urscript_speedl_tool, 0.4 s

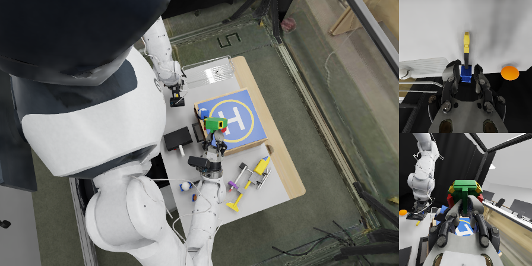R 55 767 222, 3 -50 86, 91 -34 -24, 10. L -124 1032 530, 3 98 21, -100 5 -8, 29. Camera 1072, 0 96 27, 100 0 0

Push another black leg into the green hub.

speedl(in_tool([0.000, 0.000, 0.000, 0.00, 0.00, 0.00]), a=5) # right
rq_move(255) # right
speedl(in_tool([0.000, 0.000, 0.027, 0.00, 0.00, 0.00]), a=5) # left
rq_move(195) # left
